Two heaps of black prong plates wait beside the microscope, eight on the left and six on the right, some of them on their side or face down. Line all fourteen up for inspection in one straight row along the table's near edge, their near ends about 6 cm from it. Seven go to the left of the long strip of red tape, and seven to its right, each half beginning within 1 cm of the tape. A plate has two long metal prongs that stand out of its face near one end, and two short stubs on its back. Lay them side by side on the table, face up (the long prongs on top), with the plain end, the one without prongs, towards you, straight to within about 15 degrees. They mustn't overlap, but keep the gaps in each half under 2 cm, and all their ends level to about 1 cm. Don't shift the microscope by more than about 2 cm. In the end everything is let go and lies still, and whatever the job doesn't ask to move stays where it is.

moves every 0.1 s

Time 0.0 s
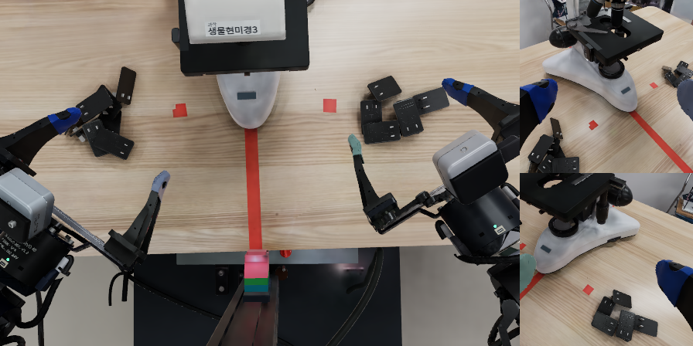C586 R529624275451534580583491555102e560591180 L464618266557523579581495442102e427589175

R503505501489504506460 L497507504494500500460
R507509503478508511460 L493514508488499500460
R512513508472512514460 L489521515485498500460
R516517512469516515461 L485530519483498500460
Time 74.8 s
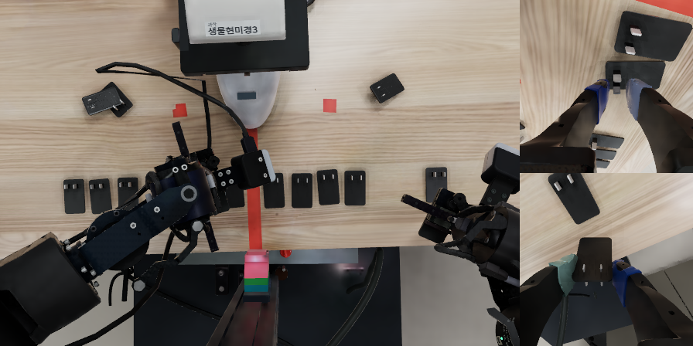C586 R555666245502600502593498463029e562597193 L475677256497600509528510405012e434608221

R481497519471475511500e512516569 L501500501500500500491
R482500524470478510500 L498492503
R485502524468479508500 L495484505
R490506522472485504500 L497476507
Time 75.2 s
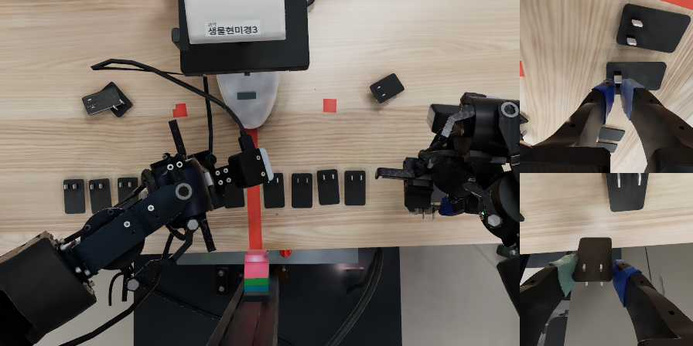C586 R548668248496590456600501494029e562602220 L474673257496600508528509404005e434608221

R493509517475488501500 L499473506
R500509513488493499500 L501483504501500498507
R499509510498498499500 L501493503
R498507504 L499498501
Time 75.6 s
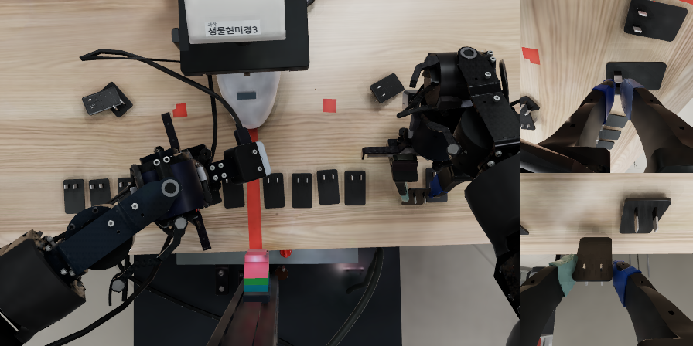C586 R547672251501582442600500502029e556600236 L474668258497600509528510405005e432607222

R499503500 Le497498504
R498501501 Le497498504
R498501501
R498501501
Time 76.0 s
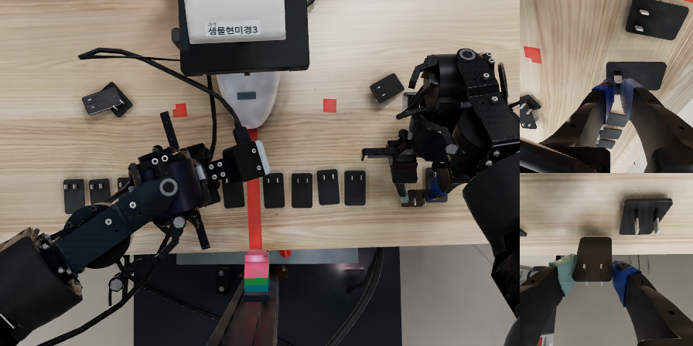C586 R547672251501581442600500501029e555601236 L473668258497600509528510405005e431606222

R498501501
hold
hold
hold
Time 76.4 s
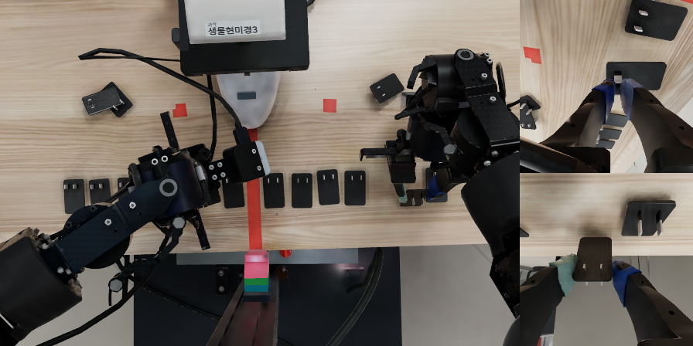C586 R547672251501582442600500502029e555601236 L473668258497600509528510405005e431606222

hold
R500500501500500500514 L501504498500507501500
R500501501500500500512 L503508497500514501500
R500500501500500500507 L502513495499516501500
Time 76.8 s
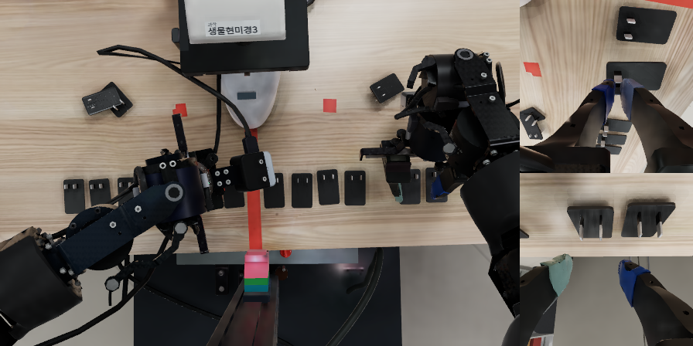C586 R547673251501582442600500502040e555600236 L475669257500600509516509402005e431606223

L500517496499516501500
R500490505501501499500 L498516497499509502500
R500481510503502499500e516489502 L496514499500503502500
R500482524517509496500e528486492 L498510501
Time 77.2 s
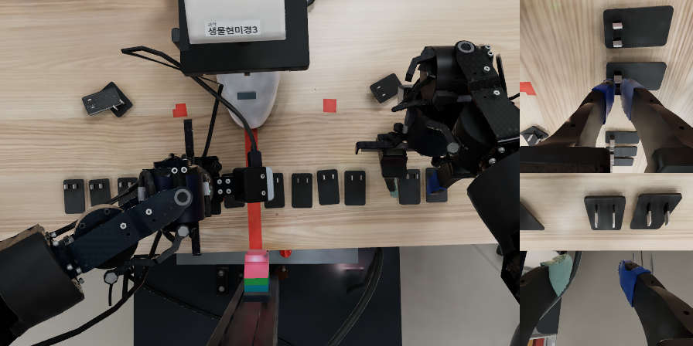C586 R545669254499585447600500498041e558599236 L475675256500600509505509401005e431606224

R505486535530515491500 L499508500
R503490537534517493500 L499505500
R500494534533517495500 L499503500
R498496535531519498500
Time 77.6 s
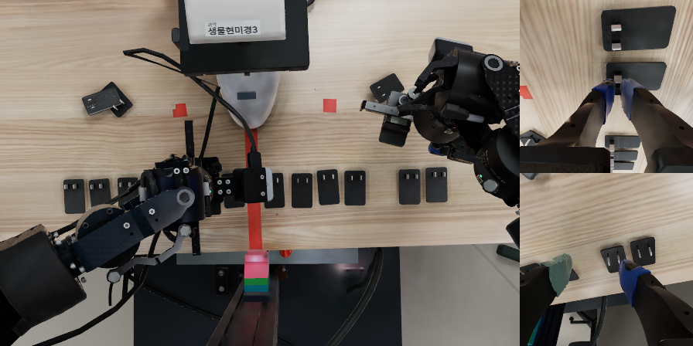C586 R544665272499600493596499473041e564598228 L475676256499600509505509401005e432606224

R496496536529521501500
R495498537519527503500
R490500536509531507500
R483503526494534511500
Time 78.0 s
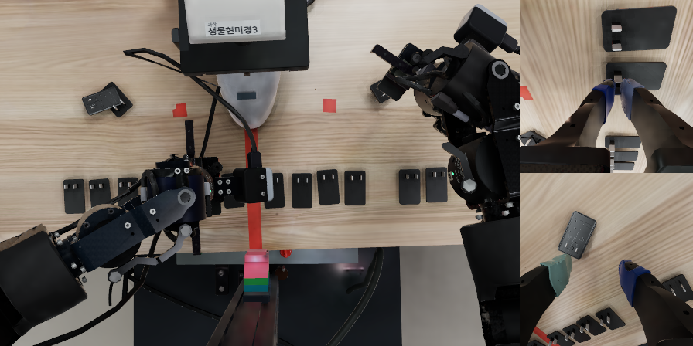C586 R545664287501599516579509440041e551606225 L474676256499600509505509401005e432606224

R484502518482533510500
R482498516486527509500
R481497513492520508500
R488499505496511506500
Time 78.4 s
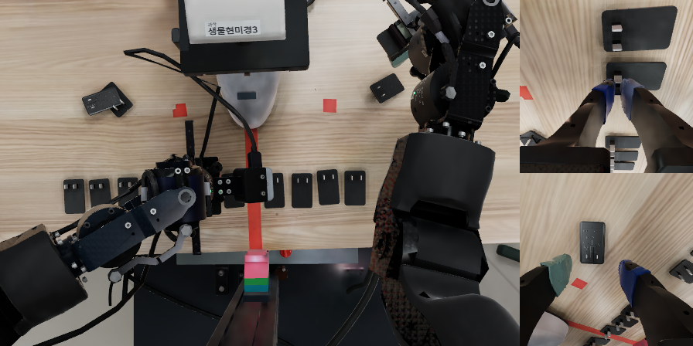C586 R542663292499600499555500416041e531605239 L474676256499600509505509401005e432606224

R490500502499504505500
R497500500
hold
hold
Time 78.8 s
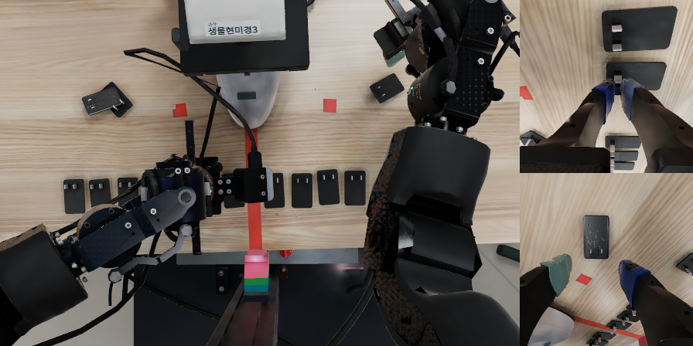C586 R541664291497600498553501415041e529604240 L474676256499600509505509401005e432606224

R497514499 L500500500500500500514
R495527499 L500501500500500500514
R495530497 L499489501502497499508
R495526498 L497477501504495498500
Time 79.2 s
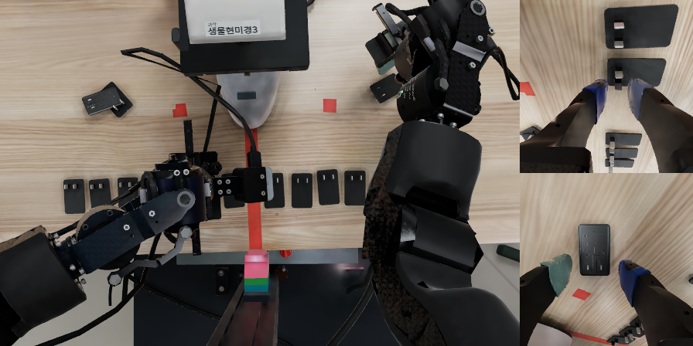C586 R540673291496600498553501415041e529603242 L474674256499599511506511401018e430605222

R498518499 L487475514519489492500
R499513499 L477478525533484487500
R502506500 L465484527529483485500
R502501501 L464487530523483483500
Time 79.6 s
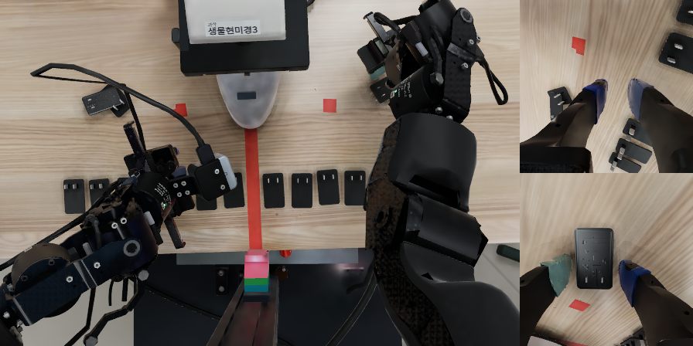C586 R538678291495600498553501415041e529602244 L465666267510587549533544416018e419599214

R503500501500500500484e498497504 L456489538506482484500
R503500501500500500484 L455493537488483484500
R500491501500501501492 L457491540477484488500
R498483501 L462491536469486490500
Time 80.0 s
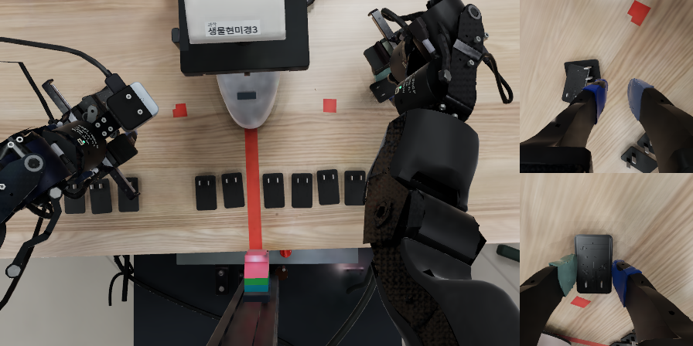C586 R539675291494600497552501415029e529602244 L449664278520593531558514420018e414594218

R502477501 L472493529473488492500
R502476498 L480494523480489494500
R503486498500500499506 L490498509489494497500
R503497499 L495499505498497500500
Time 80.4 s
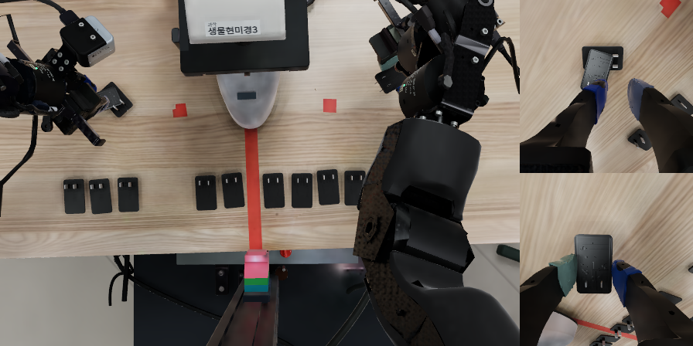C586 R539667292494600499552502415029e527603242 L442663284524596511568491427018e418594229

R502502497
R502501497
R502501497
R502502497
R501501498
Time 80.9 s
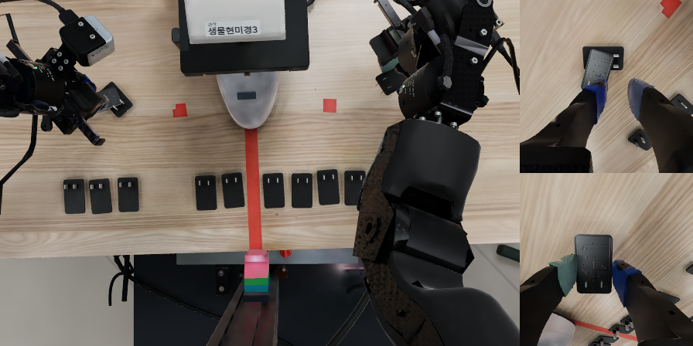C586 R540668292495600498553501415029e527603242 L442663284524596511568491427018e418594229

hold
hold
hold
hold
R500501499500495500500 L503513501
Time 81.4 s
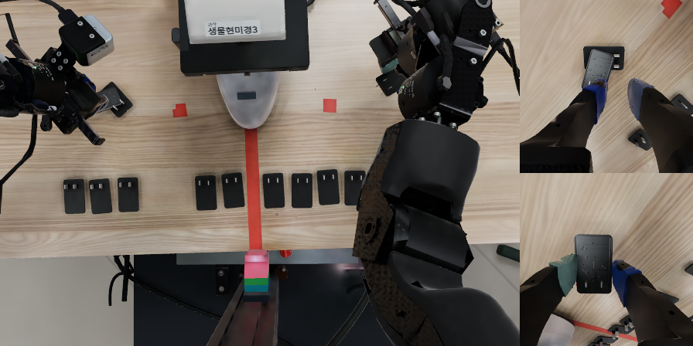C586 R539668291495600498554501416029e527603241 L443663285524596512568492427018e418595229

R501502498501490500500 L507525503
R502505495501483499500 L508529501
R503507494501479499500 L506525501
R504509493501478499500 L503518502
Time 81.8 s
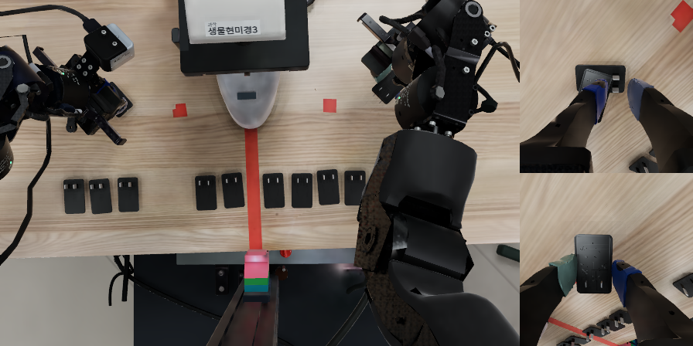C586 R538670289494600498573503432029e528605239 L446673286525596512568491428018e424598232

R506510493501478499500 L503513501
R504511494500482499500 L501507501499501500496
R504512496500486499500 L500502500e498495506
R503511498500493499500 L499499501500500500489e496494505
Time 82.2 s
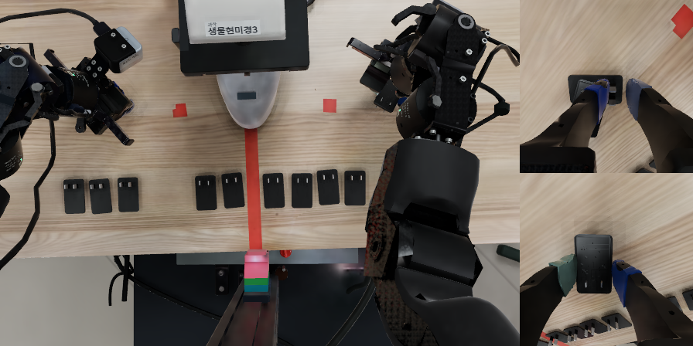C586 R539674288495600498587503450029e530605238 L447676286526596510568489427012e426598234

R503510499e510500500 L498499501501500501491
R503507501e510500500 L505496501
R507505500 L513492500
R505503501 L513484500
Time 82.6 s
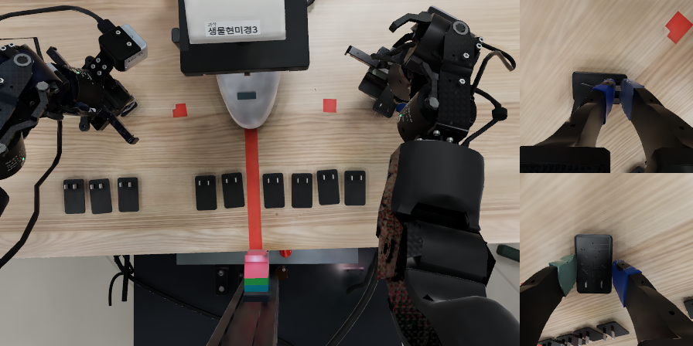C586 R539678287495600496587502451029e532605238 L449674286524596510568491427005e425597234

R502500502 L509478500
R502499503 L503485501500500500507
R502499503 L503495501
R502499503
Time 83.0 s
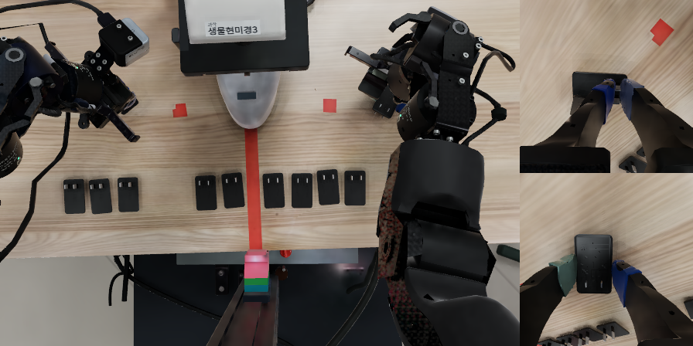C586 R539678287496600496587502451029e532605238 L450669286524596510568491427005e423597233

R502499503
R502499502
R502499501
hold
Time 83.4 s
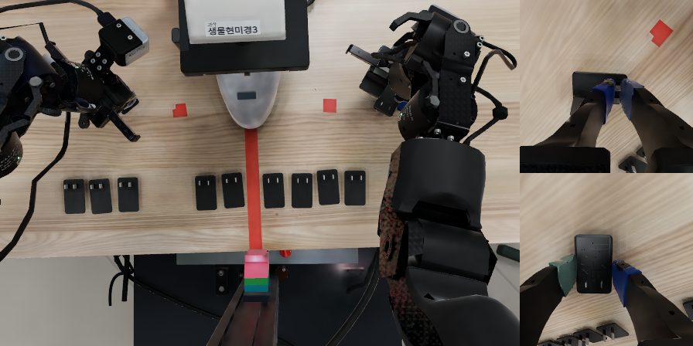C586 R540678287496600497587502451029e533605239 L451669286525596510568490427005e423597233

hold
hold
R500500500500500500514 L500497497502488501500
R500501500500500500512 L500494495504476502500
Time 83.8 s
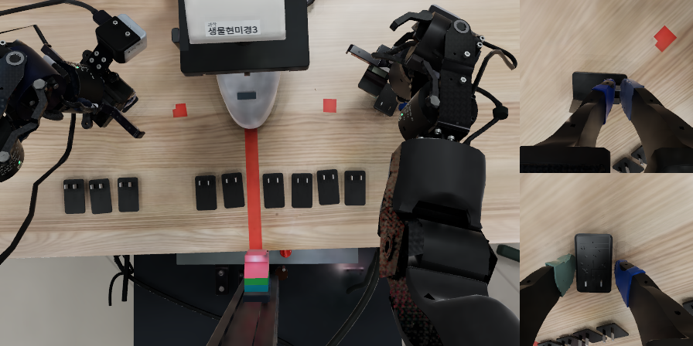C586 R540678287496600497587502451037e533605238 L450668286521596516577493436005e422597231

R500495500500500500507 L502489486508468500500
R500489500 L503484483512463498500
R500486501507500497500 L505483478513463494500
R500488498513500494500 L506483478514464492500
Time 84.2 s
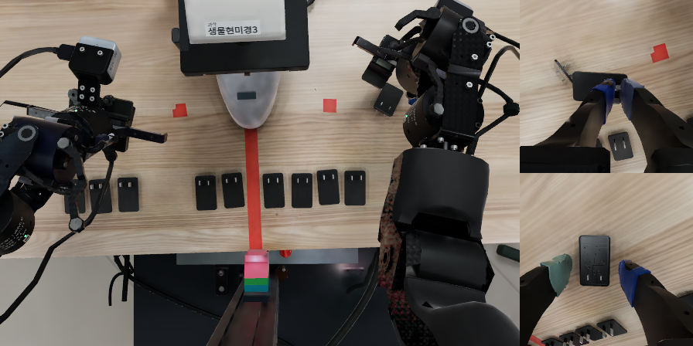C586 R541672289499600505587503451041e532607234 L451663281509591540599497485005e420599215

R495494492518500493500e497517451 L504485476513464490500
R493498489522500492500e498514444 L504486475513463488500e523514443
R494500485522498490500 L505489473511463486500e543517435
R495501484522500491500 L503493472510463484500
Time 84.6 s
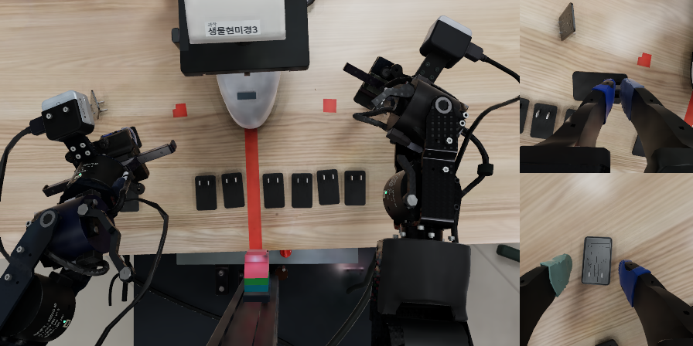C586 R541669289511592538588509453041e531611215 L452657272497581558591479535005e431604194

R491502483522500492500 L500497472508462484500
R489502482521500491500e496495456 L499501471506462483500e568495454
R487503480519501489500e498493462 L500506472505462482500
R489503478517501486500 L499510473504461482500
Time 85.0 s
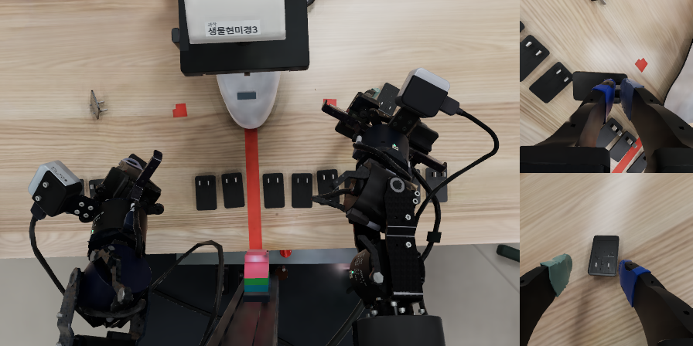C586 R538667285524570567589511456041e528610199 L453657263483577562552454571005e456602178

R489505477512503486500 L499516475505462482500
R485508476506504486500 L499521475505462483500
R488506483504503489500e493498496 L498525481505471488500
R491504490504502493500e499500500 L501525489506481491500
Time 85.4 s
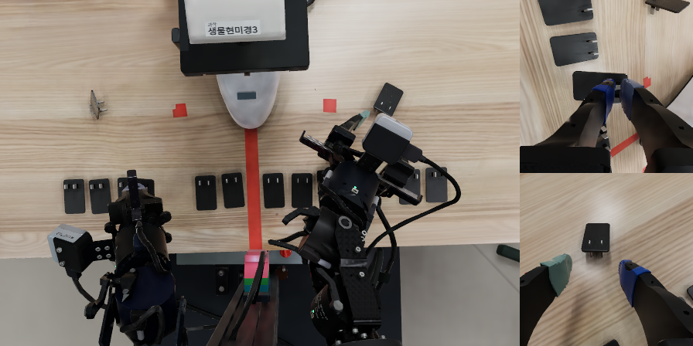C586 R535667278539555573588502452041e523608195 L452665255471575559503439579005e466599176

R496503495502500496500 L500521494503490495500
R499503497 L500515498
L499507500
L498503499
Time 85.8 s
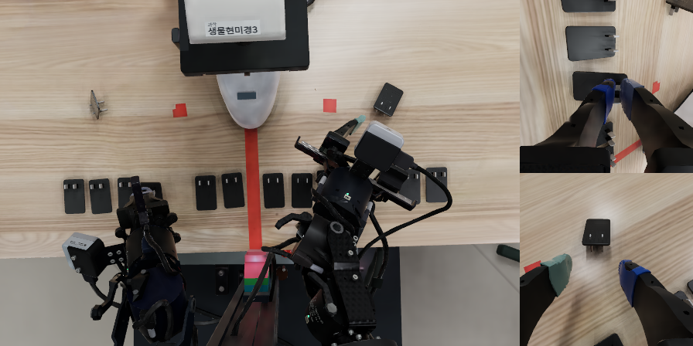C586 R534668277540554574588500452041e523608195 L453670254471575559497438578005e466601178

L497501499
L498500499
L498500499
L498500499
L498500499
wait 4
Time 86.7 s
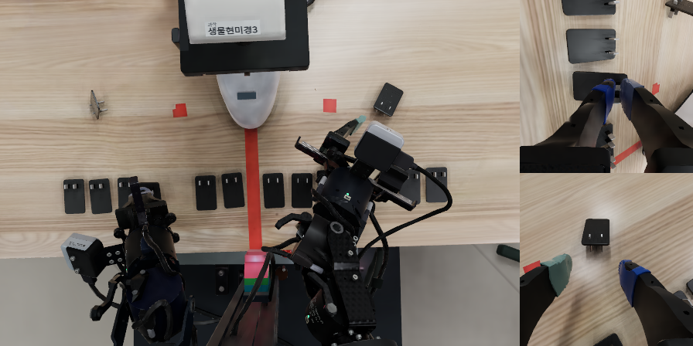C586 R534668277541554574588500452041e523608196 L452670254470575559497438578005e466601178

R505507510 L500501500500500501514
R511514520 L500502500500500501514
R513513525 L501502500499500500508
R514511523
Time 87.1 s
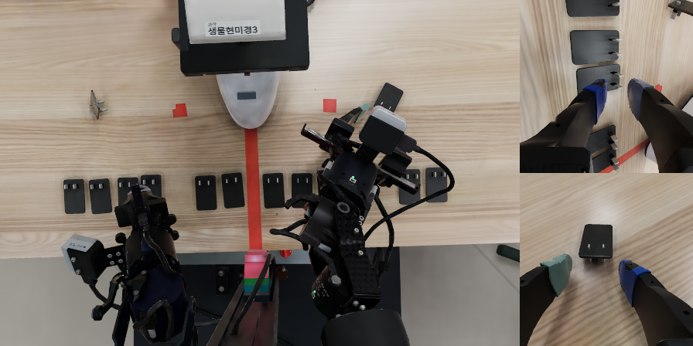C586 R537674283540555574588499453041e525610202 L452670254469575558497438578018e466601177

R510509517 L502491498499503502500
R508506513 L504482493497506503500
R504502508e509502510 L502481500493518511500
R502500504e509501505 L499484508490530519500
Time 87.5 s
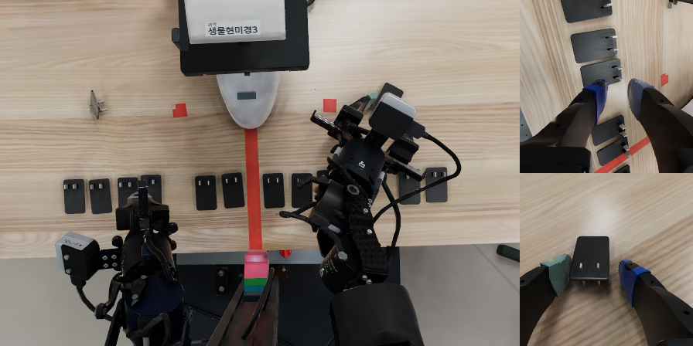C586 R540676287541555573587500451041e526611208 L452666252471578556518447583018e462599175

R500499503501499499484 L496486517491535521500e453510510
R500499501501500500484 L496488522492535520500e472509511
R499491501500500501491 L493489525492536521500
R499482501 L492491523491533521500
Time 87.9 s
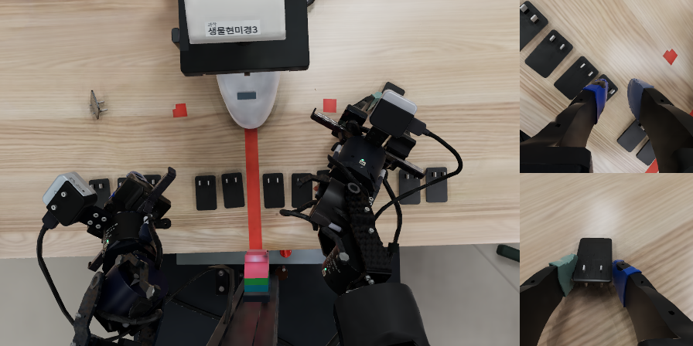C586 R540674288541555573587500452029e528611207 L451662259478579557571473565018e450603180

R500475501 L488492525490533521500e474510523
R500475498 L489492526488533520500
R500484498501500500506 L491492527487534519525
R499494499 L492492527487535518525
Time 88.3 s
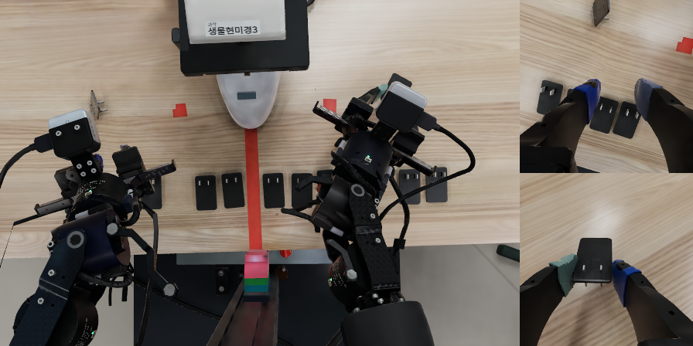C586 R540666288541554574587501452029e530611202 L446660268482584551597506524035e435606192

L491493526485535517513e478502540
L490495524482535516500e486501541
L489496523481534513500
L488495524481534512500
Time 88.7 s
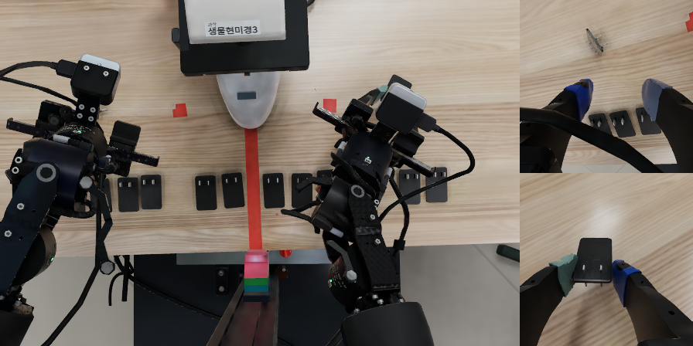C586 R540666287541554574587501452029e530611202 L443659276488593534592523468042e427605210

L489497522480535509500
L489497521479535507500
L488497518480534506500
L490497517481534503500
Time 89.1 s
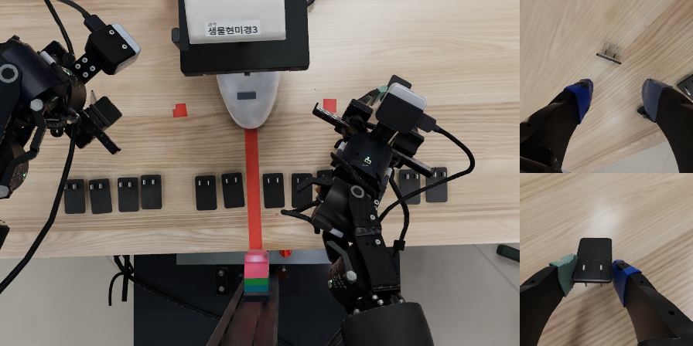C586 R540666287541554574587501452029e530611202 L440658283493599510560512421042e424600227

L492499511486528501500e497481533
L495499507490522500500e494480526
L495500502494512501500
L495500502499503502500
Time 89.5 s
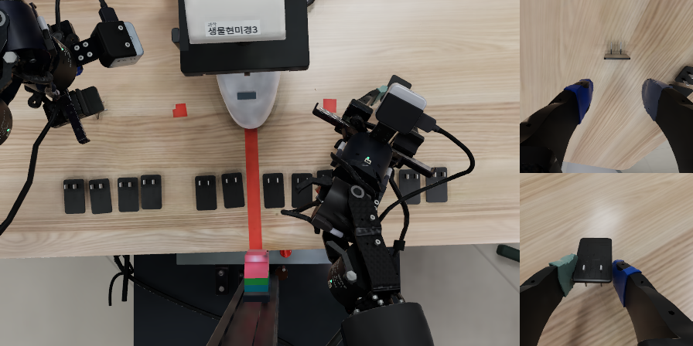C586 R540666287541554574587501452029e530611202 L439658285495600499538501408042e423595236

hold
hold
hold
R499500492493489500500 L497513499
R498500485486477501500 L496526498
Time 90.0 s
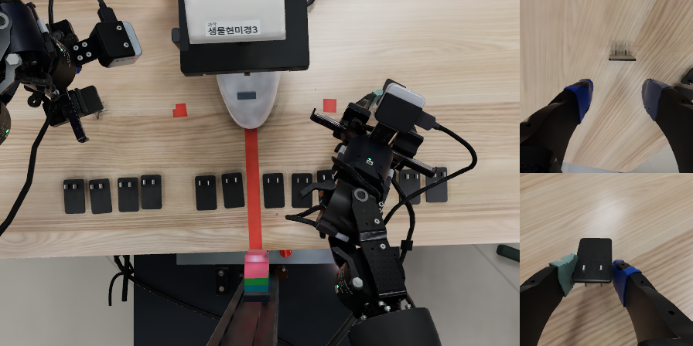C586 R538667285532560573592499461029e534610200 L437660286494600501538503407042e423595236

R502497469480471501500 L497531495
R501496457475469502500 L500528495e506499508
R500495453471472505500e546478482 L499520497e503495510
R500495454468475506500e537481495 L497513500
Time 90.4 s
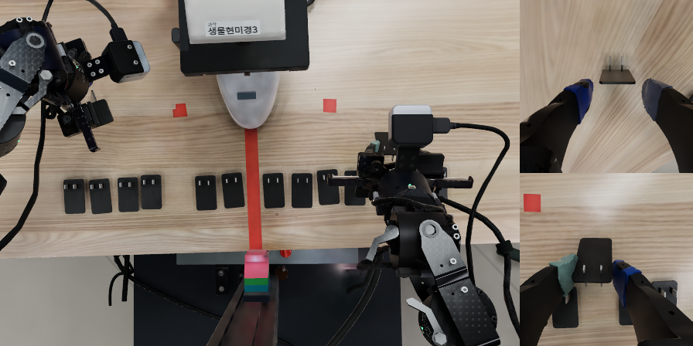C586 R536667267499587550600499503029e553604194 L437670284494600499537501407042e425595238

R501494463465482507500 L499506501499500501495
R503495471462486506500 L501502500499500501495
R503494486462492504500 L500499502500500500484
R504497495461496501500 L500499501500500500487e496491506
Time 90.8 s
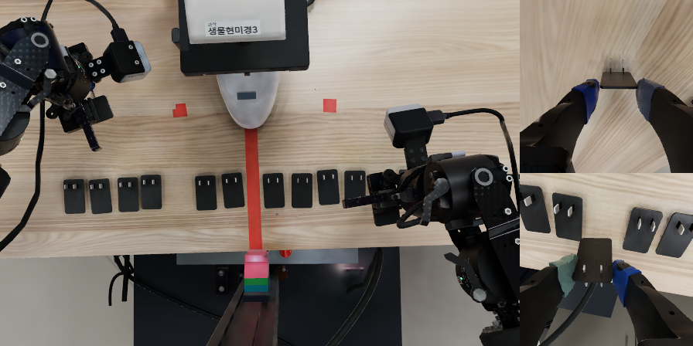C586 R537667252489599490598512516029e560603207 L437671284494600498538500407031e425595239

R500501501461501497500 L500491501500500500493e490487506
R498503506461505494500 L500483501
R495506507467506492500e493481582 L500476502
R510508508472505484500 L502474501
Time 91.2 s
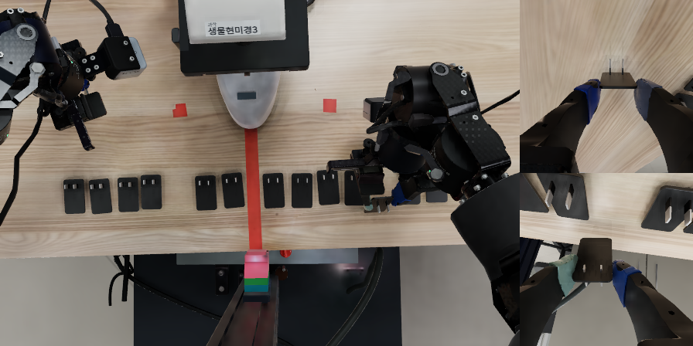C586 R536670249496582443599509506029e555602233 L436665284493600497537500407029e422591240

R511509510485503488500 L502483502501500499507
R500510508495501496500 L502494502
R497506505 L502499500e497494503
R499502502 Le497494503
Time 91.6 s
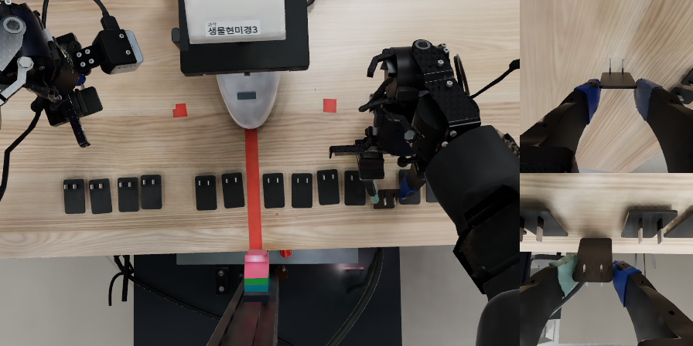C586 R537673250501576435600502503029e548600242 L437662285494600498537501407029e420589240

R499500502
R499500503
R499500503
R499500503
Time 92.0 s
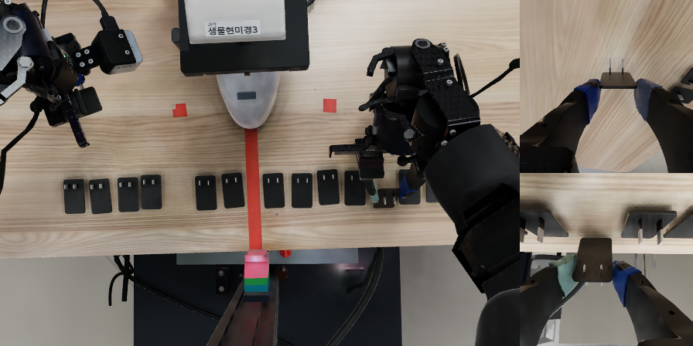C586 R537673251501577436600502503029e547600242 L437662284494600498537500407029e420589240

hold
hold
hold
hold
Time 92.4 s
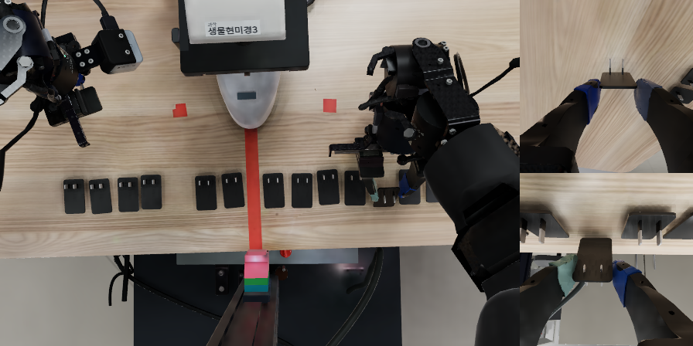C586 R537673251501577436600502503029e547600242 L437662284494600498537500407029e419589239

R500501500500500500514 L503500497512494499500
R500501500500500500512 L506500494523489497500
R500500500500500500507 L511502484531488494500
L517501482536487492500
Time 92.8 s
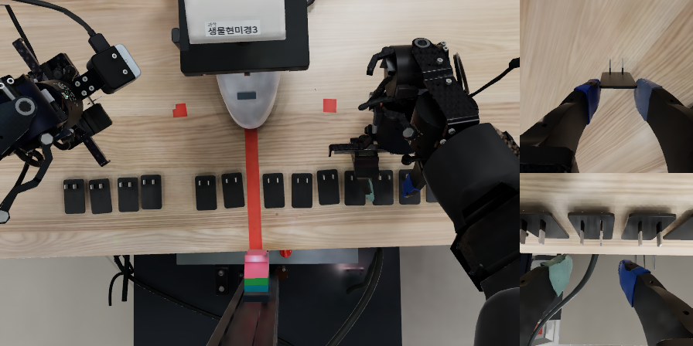C586 R537673251501577436600502503040e547600242 L439662284494593535554533422029e413589227

R500495502 L520502475536488489500
R501490505 L521502473536489487500
R504485508502500500500e516491503 L521504468534488484500
R509482509503501499500e524487502 L523506464532488481500e528531439
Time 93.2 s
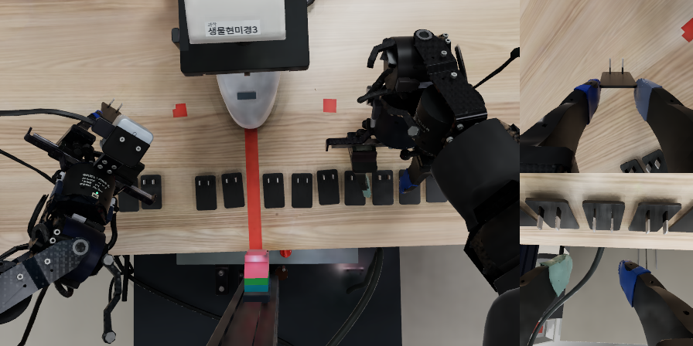C586 R536669253499577437600504503041e551599242 L449659277501560580574554459029e414594210

R523483508506499498500 L524510460525487478500e543532428
R529484506508500499500 L518514455517485475500
R535486503508501499500 L518515457505486475500
R538488500508501499500 L520516460497488475500
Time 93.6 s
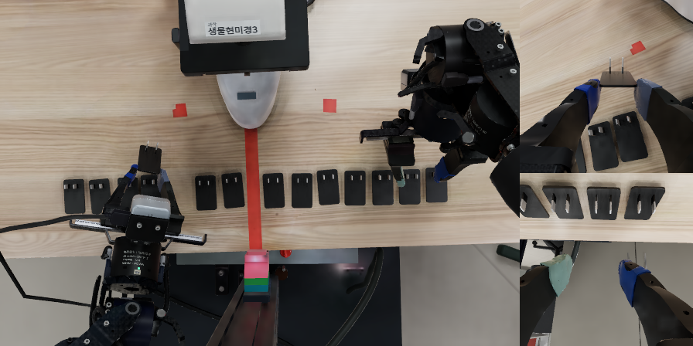C586 R547663256501584445600502504041e562593240 L460662262502540592594529485029e431602189

R539490499508500499500e531480486 L519515469495490476500e532500470
R539491498508500499500e528478486 L516518473493491477500e530500475
R542491498507500498500 L505520483496493486500
R540491499508501499500 L500521492500497494500
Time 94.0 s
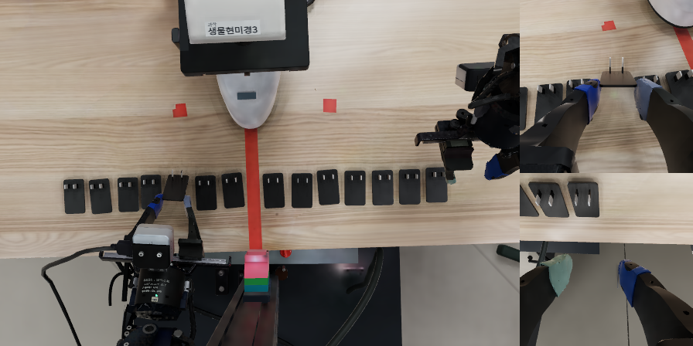C586 R561660258500590456600502505041e572586235 L466668254504542591600502494029e440603183

R534493498507501499500 L498518496
R531495497507501499500 L498514495
R522497498506500499500 L498513493
R517497497505500499500 L498514492
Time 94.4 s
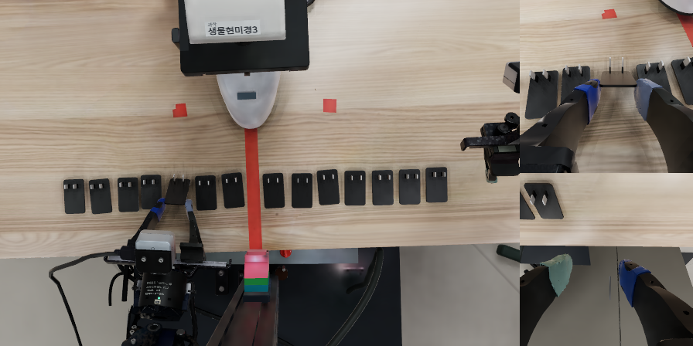C586 R572658258501594465600501504041e577582230 L466672253505539592600502494029e443605185

R508498498 L499512494
R504499497 L499511495496499500500
L499509496495499500500
L499508496496499500500
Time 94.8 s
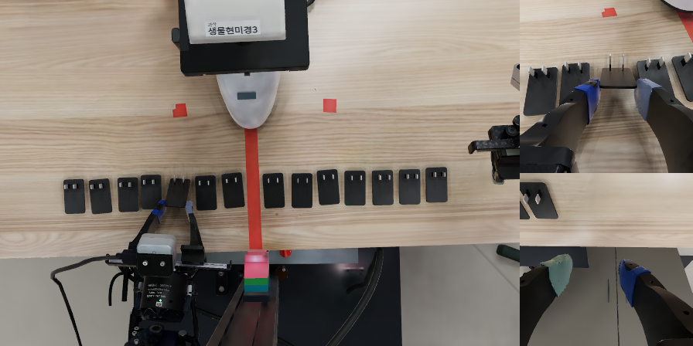C586 R573658258501594466600501504041e578581228 L466673252504538592600502494029e444606185

L499508496496499500500
L499507497496499500500
L499506497497500500500
L499504498
